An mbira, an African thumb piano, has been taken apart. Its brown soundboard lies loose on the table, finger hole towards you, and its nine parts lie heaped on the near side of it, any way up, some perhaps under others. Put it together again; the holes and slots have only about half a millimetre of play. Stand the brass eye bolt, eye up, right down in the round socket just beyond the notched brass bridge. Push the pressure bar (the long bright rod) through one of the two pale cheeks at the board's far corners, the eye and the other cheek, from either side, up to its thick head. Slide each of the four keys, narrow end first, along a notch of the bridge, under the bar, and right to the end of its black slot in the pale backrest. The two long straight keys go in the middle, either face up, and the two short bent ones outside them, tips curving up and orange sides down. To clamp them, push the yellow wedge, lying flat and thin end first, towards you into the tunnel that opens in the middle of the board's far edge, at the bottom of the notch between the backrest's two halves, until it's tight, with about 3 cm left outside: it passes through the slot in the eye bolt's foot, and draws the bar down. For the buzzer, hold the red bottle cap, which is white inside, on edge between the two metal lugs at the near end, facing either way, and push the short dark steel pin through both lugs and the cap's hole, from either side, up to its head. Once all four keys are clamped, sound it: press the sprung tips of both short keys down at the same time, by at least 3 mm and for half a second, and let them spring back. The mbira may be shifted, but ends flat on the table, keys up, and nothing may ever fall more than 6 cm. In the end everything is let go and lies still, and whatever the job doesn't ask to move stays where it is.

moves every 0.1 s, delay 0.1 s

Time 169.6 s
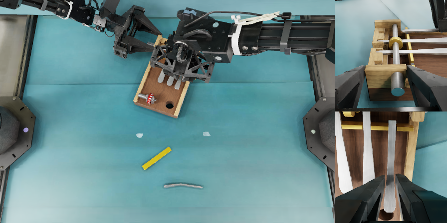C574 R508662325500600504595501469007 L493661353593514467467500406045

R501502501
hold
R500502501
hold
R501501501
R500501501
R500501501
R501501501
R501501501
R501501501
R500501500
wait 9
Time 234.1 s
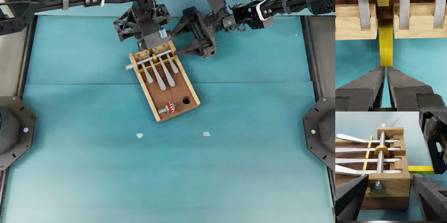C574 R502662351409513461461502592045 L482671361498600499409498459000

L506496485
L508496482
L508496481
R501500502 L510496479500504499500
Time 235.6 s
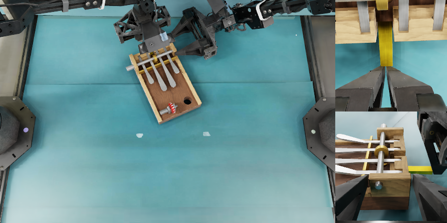C574 R502662350409512460460502592045 L482671360498600500409498460000

R503500507500503500490 L514497475498504499500
R501500505 L512497478498503499500
R501500504 L511497480499503499500
R500500502 L510497482499503499500
R499500501500501500490 L508497484499502499500
R498500500 L507497486
L507497486
L507497486
L507497486
L507497486
L507497486
L507497486
L507497486
L507497486
R498499500 L507497486
L507497486
R499500501 L508496482
R500500502 L509496480500501500500
R501500503500502500490 L510498479500502500500
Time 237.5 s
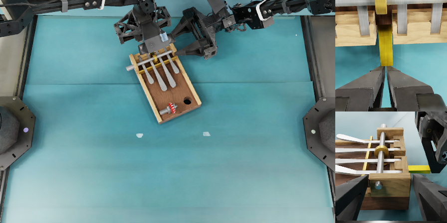C574 R502662350409512460460502592045 L483671358498600500408498460000

R501500505 L510499481500503500500
R502500506 L507500485500503500500
R503500508500503500490 L509500482500504501500
R504500510500503500490 L510500479500505501500
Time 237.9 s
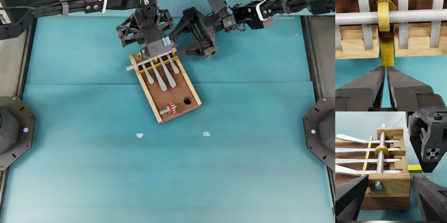C574 R502662350409512460460502592045 L484670356498600501408499460000

R504500510500503500490 L511500478499505500500
R505499511500504500490 L513500476499505500500
R506500512500504500490 L514500473499505500500
R506500513500504500490 L514500473499506500500
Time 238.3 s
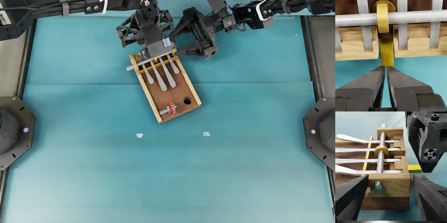C574 R502662350409512460460502592045 L484670356497600502408498461000

R506500513500504500490 L514500474498505500500
R506500513500504500490 L514500474498505499500
R506500513500504500490 L514500474498505500500
R505499510500504500490 L512500477498504499500
R504500509500503500490 L510500481498503499500
R503500507 L508500484
R502500507 L508500484498502500500
R501500505 L506500487
R500500504500502500490 L505500489498501499500
R500500503 L504500492498500499500
R499500501500501500490 L502500494
L502500494
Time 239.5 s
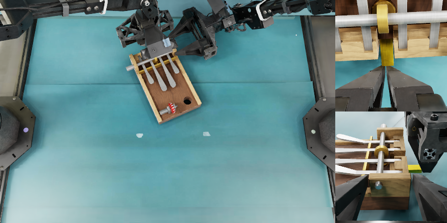C574 R502662350409512460460502592045 L484670356498600501408498461000

L502500494
L502500494
L502500494
L502500494
L502500494
L502500494
L502500494
L502500494
L502500494
R500500501500501500520 L500500499500500500500
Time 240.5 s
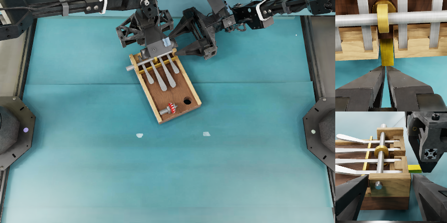C574 R502662350409512460460502592045 L484670356498600501408498461000

R501500502500501500520 L499499504
R505491501500500500517 L499488504501500498500
R508481497 L498476504502499496500
R509471494 L498473501504492491500
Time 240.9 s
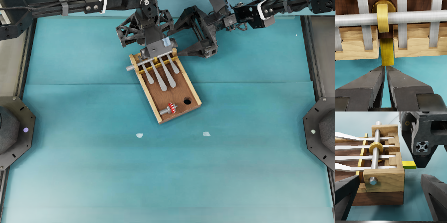C574 R504661352408513462462503593064 L484668356500600501408500461000

R510465492 L497477498504486488500
R508468482503498496500 L498485494503482486500
R505472473505498490500 L499489491502481486500
R499483463507497486500 L500491489502481486500
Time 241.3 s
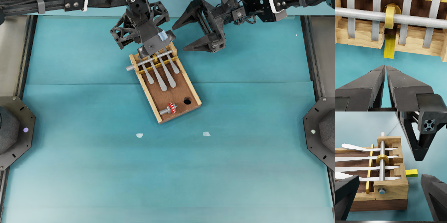C574 R507653351409517463463503593064 L484662353512599505416513447000

R493493455509496483500 L501493488501481486500
R490499451509496482460 L501494488500481485500
R490499453509496482460 L500494489500482485500
R493506462508496484460 L500494489499482485500
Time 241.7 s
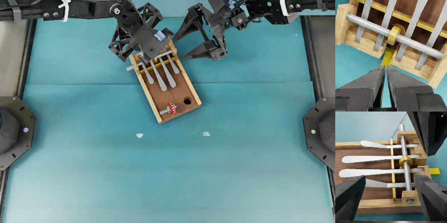C574 R506651340415539465463502593041 L485659348528596510434526429000

R495512470507496487470 L500495488499482485500
R498516480504497492482 L500495488498482485500
R499514486502497497500 L501495487497482485500
R500508490 L501494487496482485500
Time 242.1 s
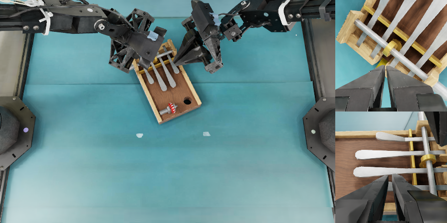C574 R504656333422553467462501592000 L486657342542589515457534416000

R500506490 L500495488496483485500
R500503490 L501495487496483484500
R500503490 L501496488495483484500
R499503490 L501495487495484484500
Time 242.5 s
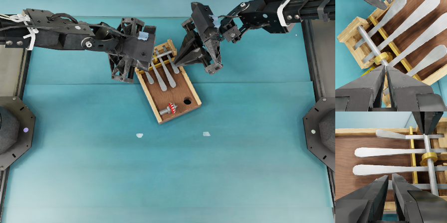C574 R504657333422553467461501592000 L487655336555581521484535408000

R499502490 L500496488494485484500
R499502491 L500496488494486484500
R499501493 L501496487493486483500
R500501497 L501496487492486483500
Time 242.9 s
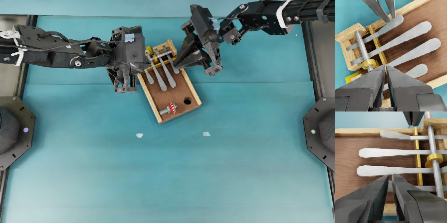C574 R504657331423553466460501592000 L488653330566571525507527404000

L501496487492486484500
L500498489492486484500
L500501490491486484500
L499506494491488487500
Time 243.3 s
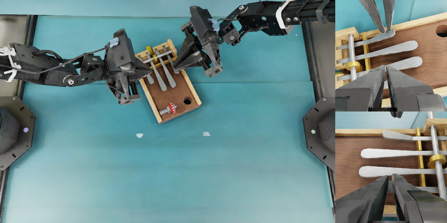C574 R504657331423553465460501591000 L489650324575559530528512405000

L498511497493491491500
L498514501496493495500
L498516502498496499500
L498516502
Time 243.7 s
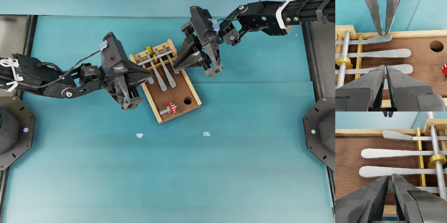C574 R504657331423553465459501591000 L489651322579552534540500408000

L497517502
L498516502
L498513502
L497510502
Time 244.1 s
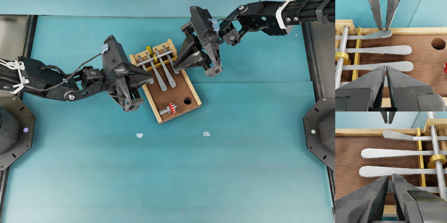C574 R504657331423553465459501591000 L489654322578552534541499409000

L497509502
L498508502
L498508502
L498506503
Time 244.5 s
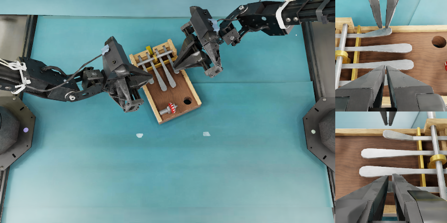C574 R504657331423553465459501591000 L489655322578552534541499409000

L498504503
L499502503
L499501502
L499500502
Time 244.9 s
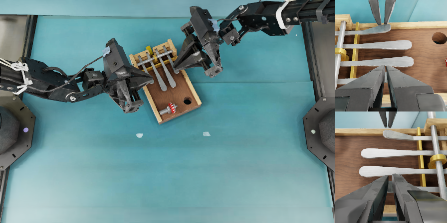C574 R504657331423553465459501591000 L489656322578553534540500408000

L499500502
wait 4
R500503500 L500503500
R500505499 L500505501
R500507500 L501507500
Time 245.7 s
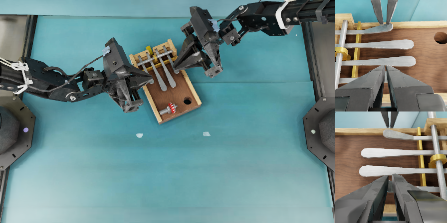C574 R504658331423553465459501591000 L488657323578553534541500409000

R500508500 L501508501
R500508500 L501508500
R501508500 L501507500
R501507500 L500507500501499500500
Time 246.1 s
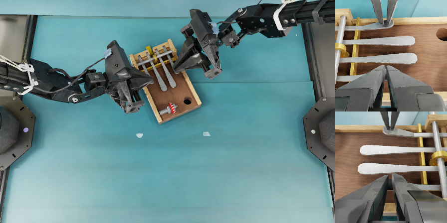C574 R504660331423553465459501591000 L489659323578553534541500409000

R502505500 L500508500
R501504500 L500507498
R501504499 L500505497
R501504499 L500504496
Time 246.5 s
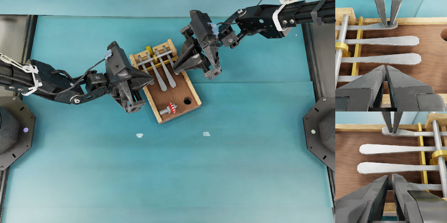C574 R504660331422552465459501591000 L489660324578551536542500409000

R502504500 L500504496
R501503500 L500504496
R502504499 L500504497
R501502499 L500503497
R501502499 L500502497
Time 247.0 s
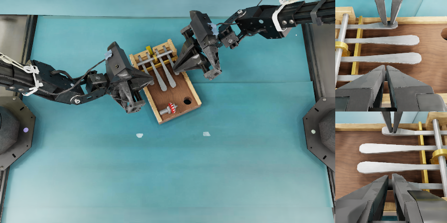C574 R504661331422553465460501591000 L489661324578552536542500409000

L500501497
L500501498
L500501497
L500501498
R500494499 L500495498
R500488499 L500489498
R501479499 L499479497
R502472499 L499473497
R514469497 L487470496
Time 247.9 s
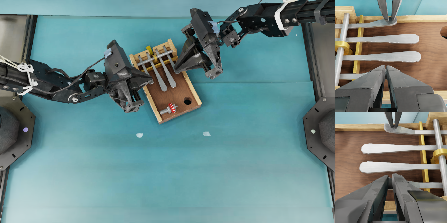C574 R505659330424554465460502591000 L488659323576554536542501409000

R524467494 L476468495500500497500
R525470496501501503500 L474473496500499497500
R527472496 L472476496
R527475495 L471479496
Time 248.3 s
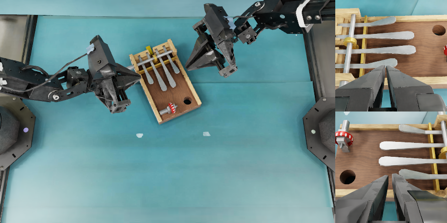C574 R514651328424555465459502591000 L479650320577554535541500409000

R525476495 L472481497
R518481497 L480485498
R514484498500500502540 L484488499501500498540
R512485498500500502540 L486489500500499498540
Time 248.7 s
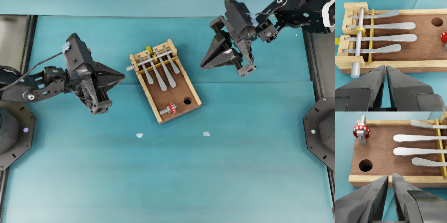C574 R522647326424554465459502591006 L471646319577554535541500409005

R511486499500500502539 L487489501500499498540
R509487500500501502519 L489490502501499499520
R507488500500501502507 L491492503501499499507
R506488500 L492493504
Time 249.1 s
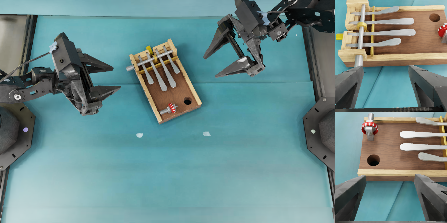C574 R526645325424554464458501591050 L467644317577554534540500408050

R504489500 L493494504
R504489501 L493494505
R505490501 L493494506
R503490502 L495494506
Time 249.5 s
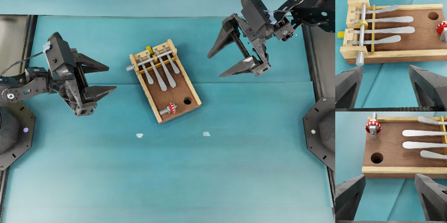C574 R529643325424554464458501591051 L465642317578553533540500408050

R501492502 L497496506
R498493501 L498497506
R498493502 L499497506
R498493502 L499497506
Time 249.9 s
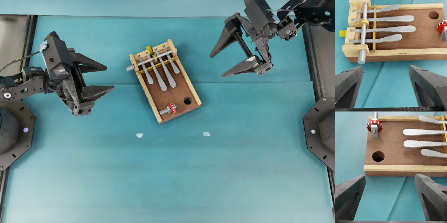C574 R530643325424554464458501591051 L464642317578554533540500408050

R498493502 L499497506
R498494502 L500497504
R498495502 L500498503
R498496502 L500499502
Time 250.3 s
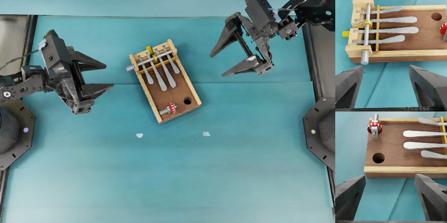C574 R529642325423553464459501591051 L464642318577553535541500409050

R498497502
R499498501
R499498501
hold
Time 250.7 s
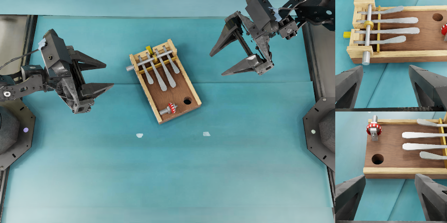C574 R529641325423553465459501591051 L464642318577553535541500409050

hold
hold
hold
hold
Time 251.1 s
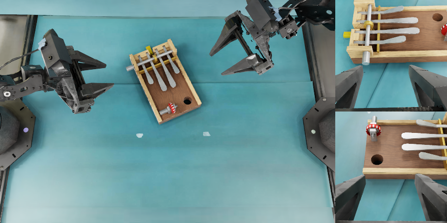C574 R529641325423553465459501591051 L464642318577553535541500409050

hold
hold
hold
hold
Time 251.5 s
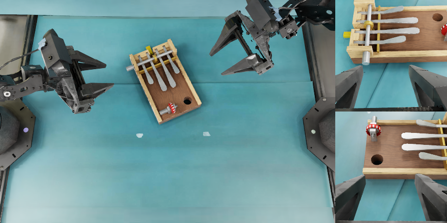C574 R529641325423553465459501591051 L464642318577553535541500409050

hold
hold
hold
hold
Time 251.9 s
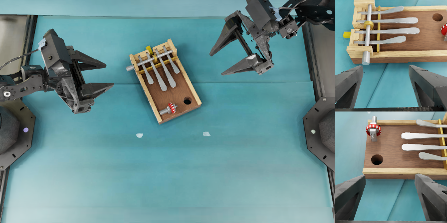C574 R529641325423553465459501591051 L464642318577553535541500409050

done
